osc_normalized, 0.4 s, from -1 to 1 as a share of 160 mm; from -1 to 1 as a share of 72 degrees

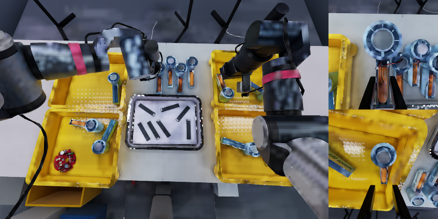R 454 -293 99, 9 2 -100, -14 99 0, 33. L 485 81 94, 42 0 -91, 1 -100 0, 26. Camera 137 -11 622, 28 1 -96, 3 -100 0

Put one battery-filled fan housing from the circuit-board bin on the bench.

[-0.007, -0.004, -0.294, 0.000, 0.000, 0.000, -0.42, 0.000, 0.001, -0.260, 0.000, -0.008, 0.007, 1.00]
